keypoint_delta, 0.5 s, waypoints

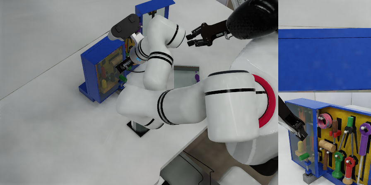R 177 885 895, -91 42 -6, -6 0 100, 22. L -56 897 782, -39 84 38, 70 0 72, 0. Camera 1050, 0 80 60, 100 0 0

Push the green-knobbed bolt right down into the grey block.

R500500500500500505500500496 L501540507501503494502503493
